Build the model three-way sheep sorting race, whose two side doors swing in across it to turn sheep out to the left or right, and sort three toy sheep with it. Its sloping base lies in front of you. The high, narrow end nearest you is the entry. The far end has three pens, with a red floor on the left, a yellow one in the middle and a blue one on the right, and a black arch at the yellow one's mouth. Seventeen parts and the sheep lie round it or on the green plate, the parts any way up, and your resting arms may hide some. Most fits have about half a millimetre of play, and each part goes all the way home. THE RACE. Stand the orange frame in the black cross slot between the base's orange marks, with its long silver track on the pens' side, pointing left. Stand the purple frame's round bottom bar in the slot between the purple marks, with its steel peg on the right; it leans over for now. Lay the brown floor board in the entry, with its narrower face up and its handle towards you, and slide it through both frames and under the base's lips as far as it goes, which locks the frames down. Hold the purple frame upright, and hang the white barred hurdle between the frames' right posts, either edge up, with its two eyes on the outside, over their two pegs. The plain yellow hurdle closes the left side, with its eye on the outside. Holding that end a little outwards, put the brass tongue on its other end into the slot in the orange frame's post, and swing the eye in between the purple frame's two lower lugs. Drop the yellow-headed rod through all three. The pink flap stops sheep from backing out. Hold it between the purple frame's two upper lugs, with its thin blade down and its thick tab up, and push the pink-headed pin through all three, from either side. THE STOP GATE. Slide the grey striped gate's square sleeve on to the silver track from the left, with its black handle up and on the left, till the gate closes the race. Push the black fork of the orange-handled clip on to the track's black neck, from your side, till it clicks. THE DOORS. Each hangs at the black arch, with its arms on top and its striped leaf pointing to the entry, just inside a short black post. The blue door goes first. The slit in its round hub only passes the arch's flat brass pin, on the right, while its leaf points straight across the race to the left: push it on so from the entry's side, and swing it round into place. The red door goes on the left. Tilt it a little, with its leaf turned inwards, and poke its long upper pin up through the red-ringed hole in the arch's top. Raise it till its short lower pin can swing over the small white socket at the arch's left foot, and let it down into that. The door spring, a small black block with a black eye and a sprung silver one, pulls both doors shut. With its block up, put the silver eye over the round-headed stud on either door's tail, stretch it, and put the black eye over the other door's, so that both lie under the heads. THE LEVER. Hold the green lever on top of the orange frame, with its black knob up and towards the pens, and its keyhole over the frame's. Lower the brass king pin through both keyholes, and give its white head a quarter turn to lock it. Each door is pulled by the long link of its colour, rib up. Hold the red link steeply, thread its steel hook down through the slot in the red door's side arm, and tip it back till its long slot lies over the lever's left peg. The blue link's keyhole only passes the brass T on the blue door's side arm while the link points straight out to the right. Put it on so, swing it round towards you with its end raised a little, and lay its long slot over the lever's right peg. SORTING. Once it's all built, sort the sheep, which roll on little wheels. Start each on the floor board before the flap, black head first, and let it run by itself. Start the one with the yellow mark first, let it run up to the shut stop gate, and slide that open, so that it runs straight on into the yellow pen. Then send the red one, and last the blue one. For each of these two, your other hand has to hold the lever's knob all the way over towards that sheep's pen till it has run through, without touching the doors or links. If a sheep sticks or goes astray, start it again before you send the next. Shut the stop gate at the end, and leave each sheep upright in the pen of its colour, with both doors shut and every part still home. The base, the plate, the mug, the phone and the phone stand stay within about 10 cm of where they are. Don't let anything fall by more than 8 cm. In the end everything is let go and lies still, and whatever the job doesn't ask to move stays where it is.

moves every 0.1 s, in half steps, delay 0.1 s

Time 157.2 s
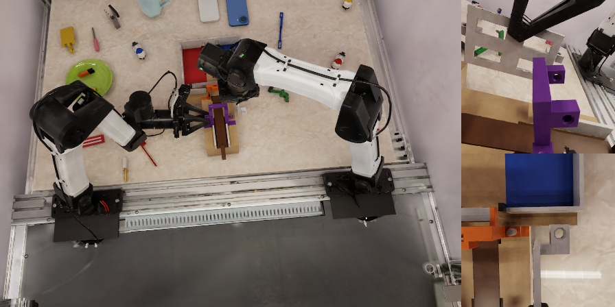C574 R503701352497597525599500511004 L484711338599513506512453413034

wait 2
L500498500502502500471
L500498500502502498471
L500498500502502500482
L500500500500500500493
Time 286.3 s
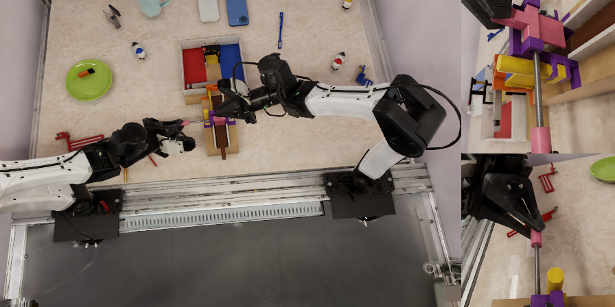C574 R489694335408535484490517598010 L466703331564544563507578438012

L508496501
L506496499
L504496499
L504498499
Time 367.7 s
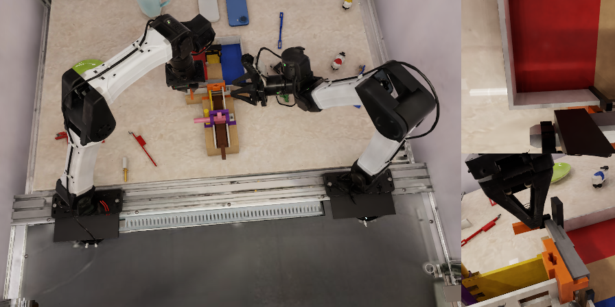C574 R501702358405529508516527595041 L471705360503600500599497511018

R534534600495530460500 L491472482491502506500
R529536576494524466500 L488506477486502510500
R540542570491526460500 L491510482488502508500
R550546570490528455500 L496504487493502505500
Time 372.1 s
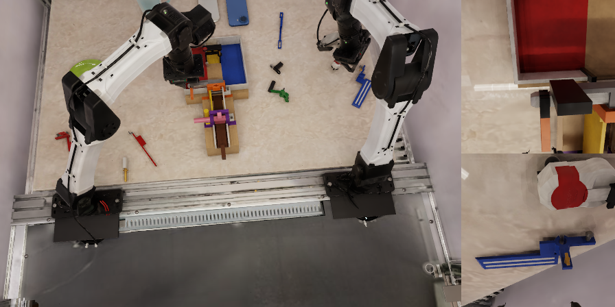C574 R594708379540590484554491584042 L470700358500600497600500510018

R530492483482496487500
R523494486484496489500
R521496488485496491500
R519496487485498491500
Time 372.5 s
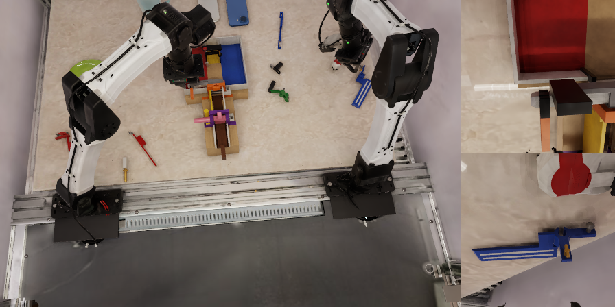C574 R596708378543589482553491584042 L470700358500600497600500510018

R518496489485498491500
R516498489487498492500
R512498490491498494500
R506496491494498497500
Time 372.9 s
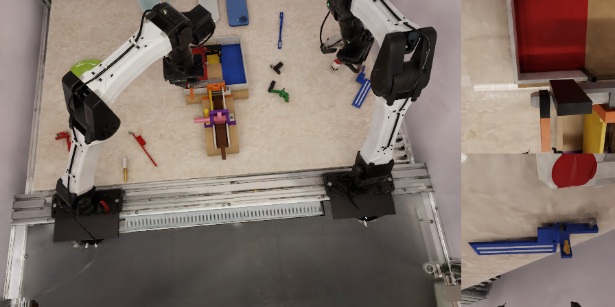C574 R598708377546586478552494585042 L470700358500600497600500510018

R503496494
hold
hold
hold
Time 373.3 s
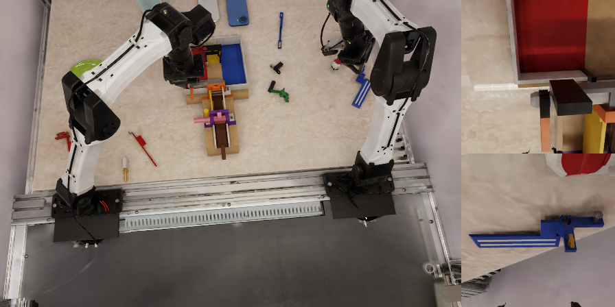C574 R598707376547585477551495586042 L470700358500600497600500510018

hold
R504514521504500503492
R508528542506498503492
R515540552508498503494
R517550554509498504500
R517550538508498501500
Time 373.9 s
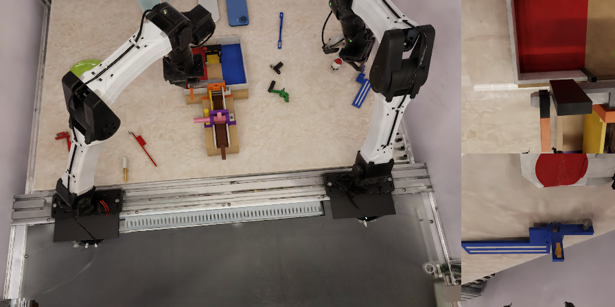C574 R601711380546586476552496586034 L470700358500600497600500510018

R515544529508498501500
R509534520508498501500
R508536510
R508538499
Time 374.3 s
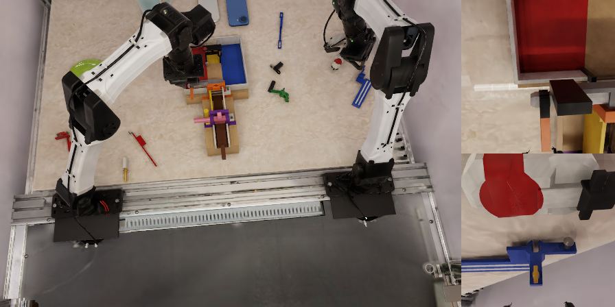C574 R603714383545587479551494586034 L470700358500600497600500510018

R509534498
R509530498
R508526499502500500500
R506524499
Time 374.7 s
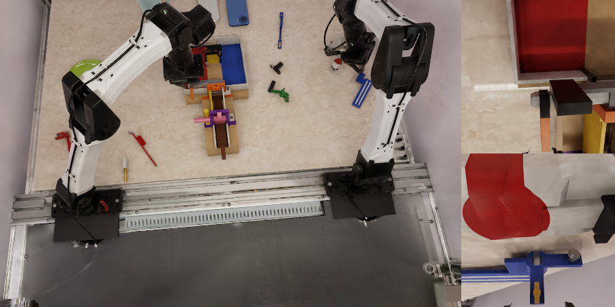C574 R604718382545587479551495586034 L470700358500600497600500510018

R504520499
R504520499
R503520496
R503518496
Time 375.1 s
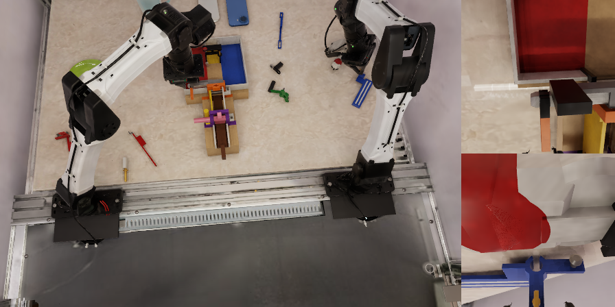C574 R605719382545587478551495586034 L470700358500600497600500510018

R503518496
R502516498
R502512500
R502510500
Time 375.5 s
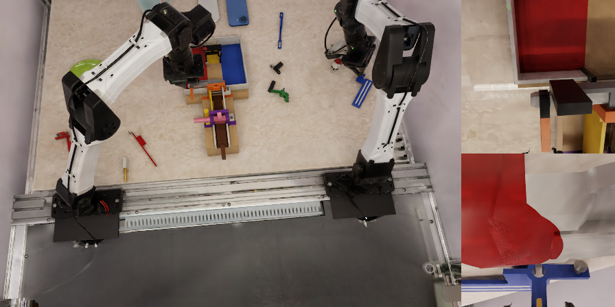C574 R605721382545587478551495586034 L470700358500600497600500510018

R502510500
R500510500
R500506500
hold
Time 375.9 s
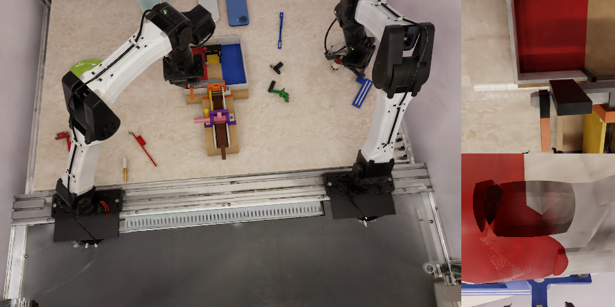C574 R605722381545587478551495586034 L470699358500600497600500510018

hold
hold
hold
R500496500
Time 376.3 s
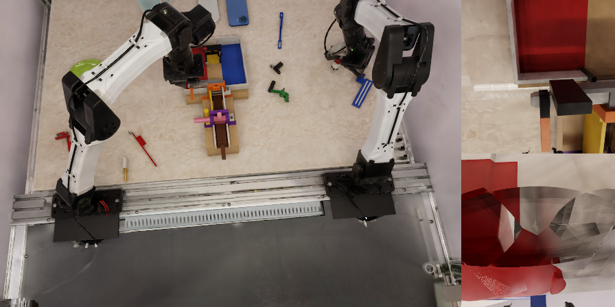C574 R605722382545587479551494586034 L470699358500600497600500510018

R500496500
R500496500
R500496500
R500496500
hold
R500496500500500500466
R500496500500500500466
R500496500500500500481
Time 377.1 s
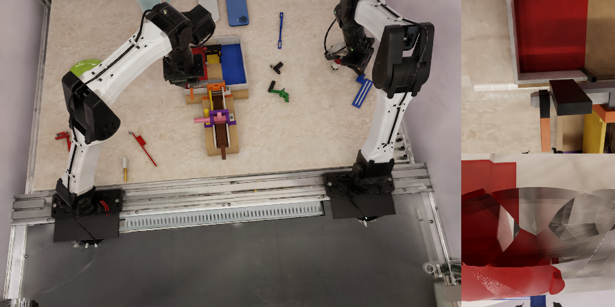C574 R605722382545587479551494586009 L470699358500600497600500510018

R500496500500500500492
R500496500500500500492
R500496500500500500492
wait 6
R501470496498502498492 L499484516503484492500
R503442494499506496492 L498468534509470485500
R484424507511506494492 L500464543509464475500
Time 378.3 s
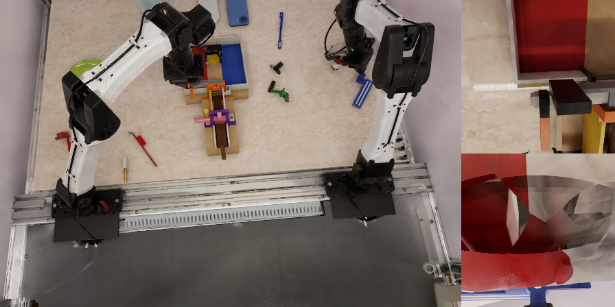C574 R606720381545586477551496586009 L471699358502600498599498512018

R465416522524506492492 L501464551506464469500
R453428524528504491492 L501470547504470468500
R434440526530502491492 L507486540498478469500
R422452528534502492492 L512502533494486468500
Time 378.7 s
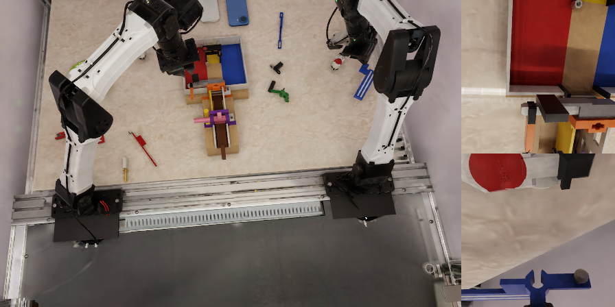C574 R601708384548587487551484584009 L470693366516599503595483527018

R417456529538504495492 L517510530490490468500
R440468526531506496492 L512508523493494474500
R438466525535508498492 L512502525495496473500
R434464526539508499492 L514504525495498471500
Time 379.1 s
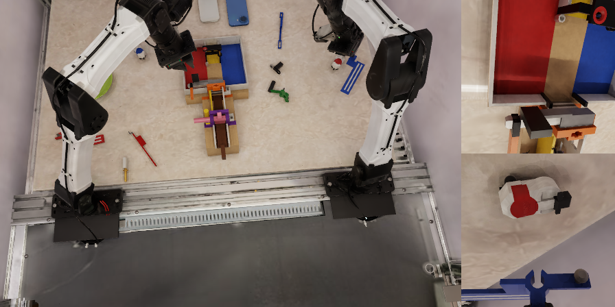C574 R591704386549587498549474583009 L472693370527596501591474532018

R422460528543506500492 L513504529494498466500
R405454529548504505492 L510500534495500462500
R401452531551504509492 L510496536497500461500
R403452529553508512492 L508494534499504461500
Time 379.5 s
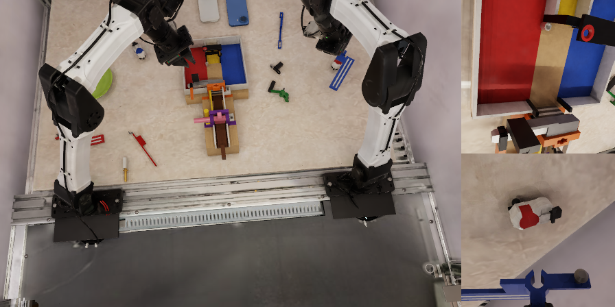C574 R581699387550586510548463579009 L472695374540592499586463536018

R431464530543508510492 L510494522500504469500
R428466527543510512492 L510488522502506468500
R422466526544508516492 L510486522502506466500
R408460524549508519492 L507486526503508462500
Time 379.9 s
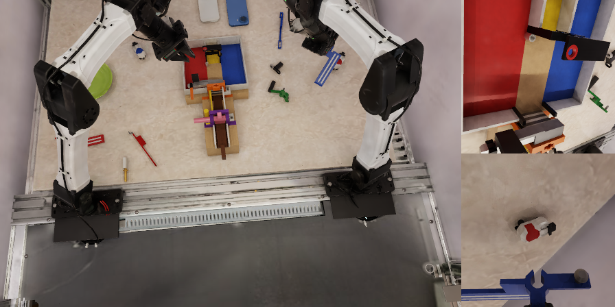C574 R570694387548585522550453573009 L473695378552586499580452537018

R392454521553506524492 L500482533506508458500
R389452518554508528492 L498480534506508456500
R397458520552510528492 L498478530508508457500
R397462520551514532492 L493476529508508459500
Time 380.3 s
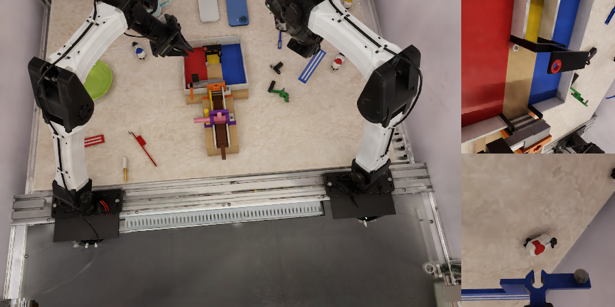C574 R556688385541583538553445564009 L471694384566575499570439537018

R392464521550514536492 L489476526508508459500
R401466520548514537492 L485476524509506463500
R395468519547516541492 L491482515507506473500
R391468517548516548492 L499484504506506481500
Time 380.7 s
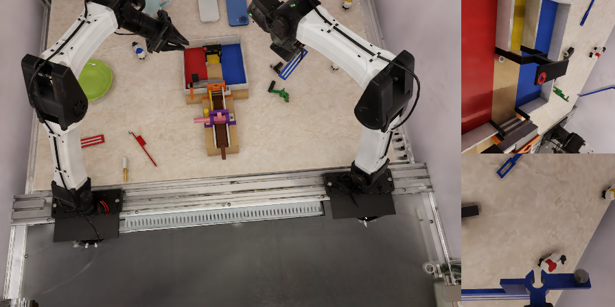C574 R544686385533580549561442554009 L468693388576565500561430537018

R403474517543516543492 L509482498506508487500
R395480515542516548492 L509486496506508489500
R394488515540518550492 L507488495506506491500
R408492516534518545492 L507488495506506491500
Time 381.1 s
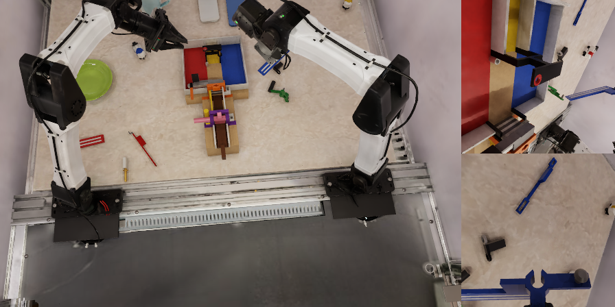C574 R533683384524577558571445544009 L468693388577563500559428536018

R402506514534518549492 L505490495503504492500
R398518514531520551492 L503494496503504494500
R412524516527518544492
R404534515526520547492
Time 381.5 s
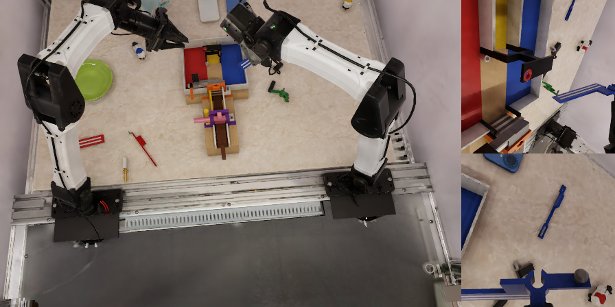C574 R522682383514574566582454534009 L469691388580561499557425533018

R399548516525522551492 L498504500
R416552515521520542492
R407562509518518546492
R401560506519518550492
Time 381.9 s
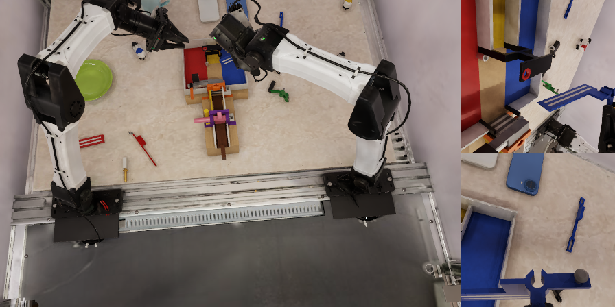C574 R513685383506570571591467524009 L469691387580560499557424532018

R398562502519518552492
R397568497517518550492
R405566497514516547492
R416560501512516543492
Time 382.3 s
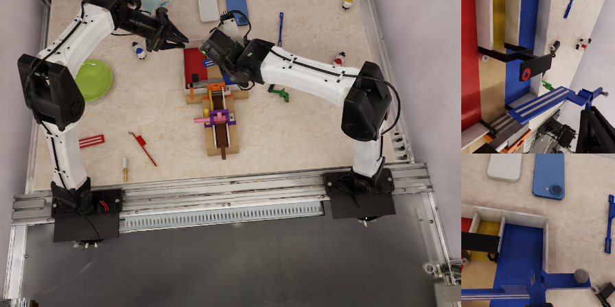C574 R501692381497566575597485517009 L469691387580560499557424532018

R438546505512512535492
R450546507511510528492
R458548508508508522492
R460548507507506518492
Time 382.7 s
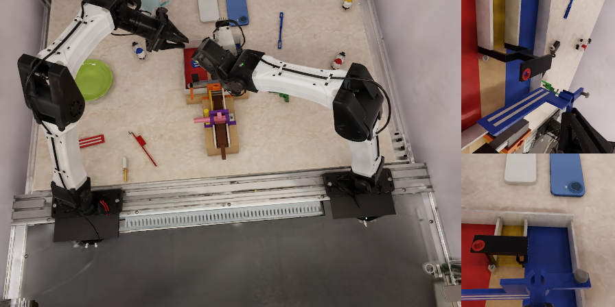C574 R496695381493564577599495513009 L469691388580560499557424532018

R464550508505506515492
R470550507506504511492
R474550509504504509492
R476544508504504509492
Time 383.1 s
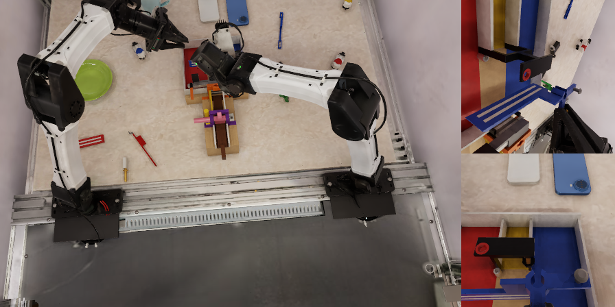C574 R495698382492563577599498512009 L469691388580560499557424532018

R478546508505504507492
R482546511505504507492
R484546511505504507492
R484546509503504505492
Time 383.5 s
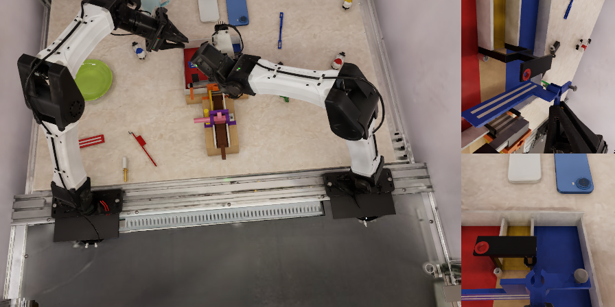C574 R494699382492563577599498512009 L469691388580560499557424532018

R482540507503502505492
R480536507503502505492
R480534507505502507492
R480534507505502507492
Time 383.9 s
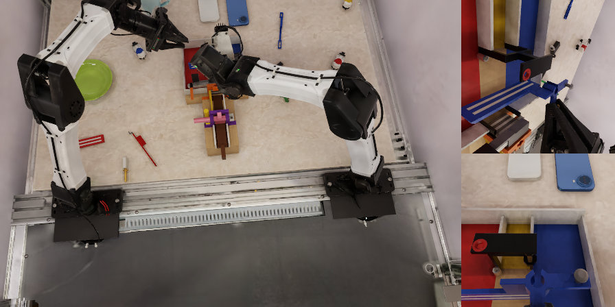C574 R494701382492563577599498512009 L469691388580560499557424532018

R485530505503502505492
R489518506503504507492
R491498506505502507492
R493488505505502507492
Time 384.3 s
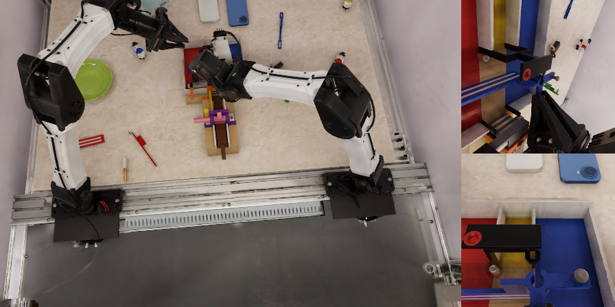C574 R493706383493563577599498511009 L469691388580560499557424532018

R496488501
R500492500
R500496498
R501496496
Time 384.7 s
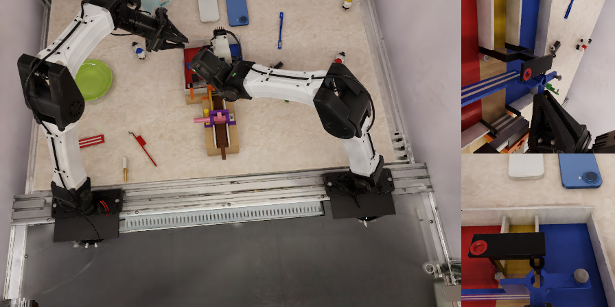C574 R492705384492561579599501510009 L469691388580560499557425532018

R501496496
R501496496
R501496496
R501496496
R500496498
R500496498
R500496498
hold
R502498500
R500498502
R499498504
R499498506
R499500506
R499500508
R499502508
R498502510
R498504512
R497506514
R497508514
R496506511
R494506511
R494506511
R494506511
R494506511
R494506511
R494506509
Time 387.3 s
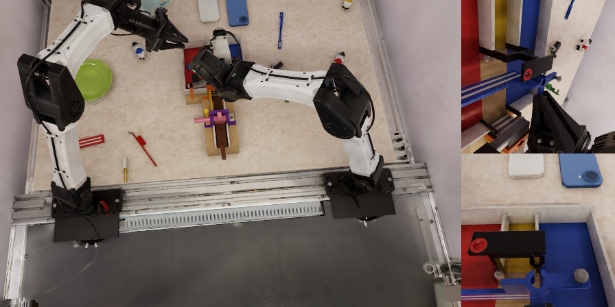C574 R492706383492561579599500510009 L469691388580560499557425532018

R495504507
R495498505
R494496501
R496496501
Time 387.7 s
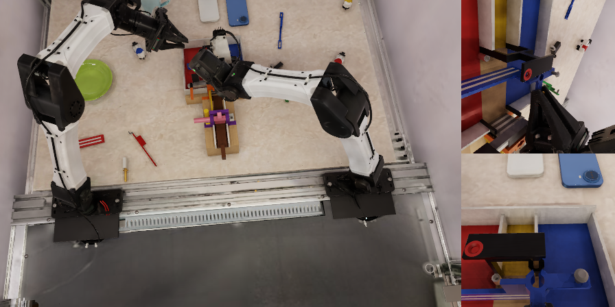C574 R492707385492561579599500510009 L469691388580560499557425532018

hold
hold
hold
hold
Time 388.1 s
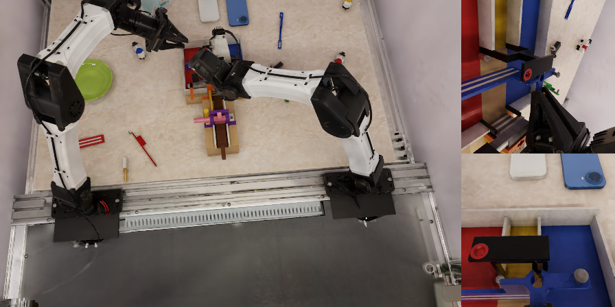C574 R491706385491561579599501511009 L469691388580560499557425532018

hold
R506502503
R509504506
R507504505
R506504503
R501504496
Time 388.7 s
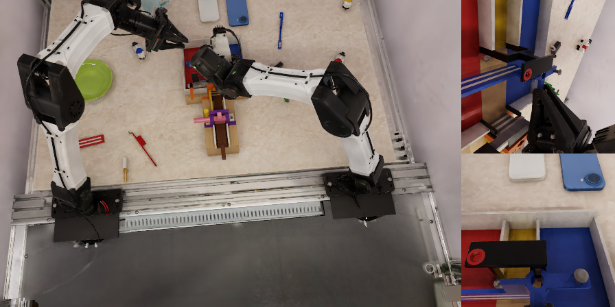C574 R492706386491561579599501510009 L469691388580560499557425532018

R498502489
R499502492
R499502492
R499502492
R499502492
R498502491
R499502492
R501502494
R501502494
R503502494
R501502494
R501502496
R501502496
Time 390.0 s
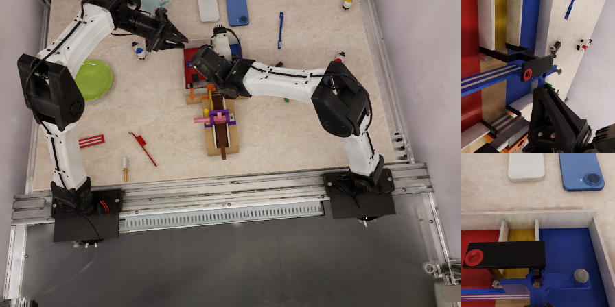C574 R492706386491561579599501510009 L469691388580560499557425532018

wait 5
R502500502
R501500504
R501502504
R501500506
R501500506
R501502506
R501502506
R501502506
R501504506
R501504506
R499504504
R497504504
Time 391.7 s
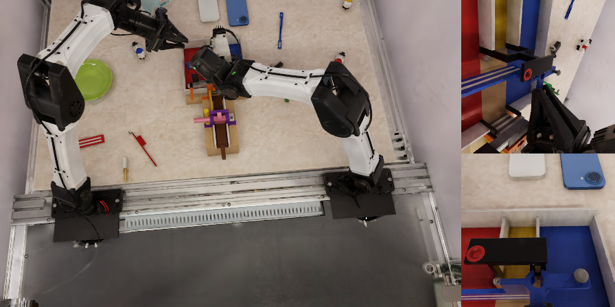C574 R492707385491561578599500511009 L469691388580560499557425532018

R497504504
R497500504
R497498504
R497496504
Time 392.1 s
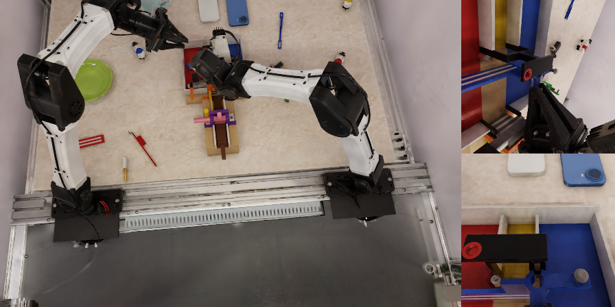C574 R492708385492562578599500511009 L469691388580560499557425532018

R497498504
R499498504
hold
R501500504
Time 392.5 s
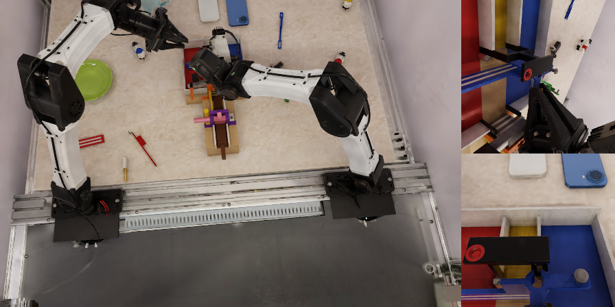C574 R492707386491561579599501511009 L469691388580560499557425532018

R501500504
R503500505
R504500503
R501500504
R501500504
R501500504
R501500506
R499500506
R499500506
R496500501
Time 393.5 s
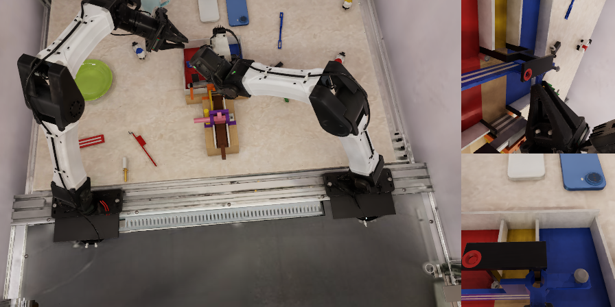C574 R492707387491561579599501510009 L469691388580560499557425532018

R496500497
R498498498
R498498500
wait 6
R498500500
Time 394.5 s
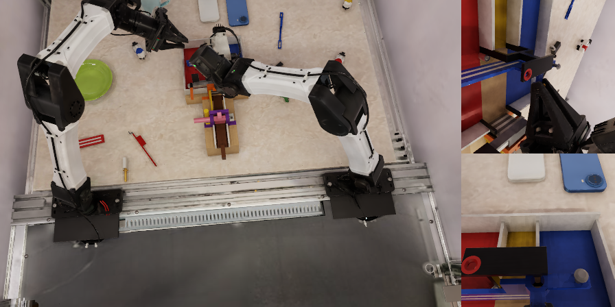C574 R492707388491561579599501510009 L469691388580560499557425532018

R498500502
R497500504
R499500506
R499500508
R499500508
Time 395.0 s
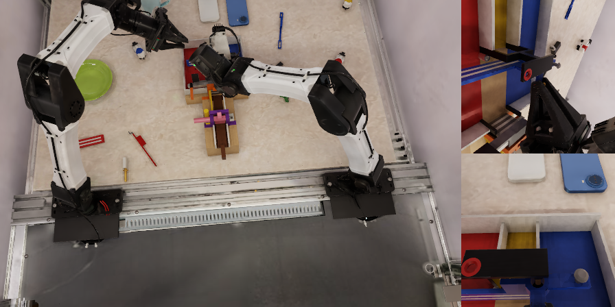C574 R492707388492561579599500510009 L469691388580560499557425532018

R499500508
R499500508
R499500506
R499500504
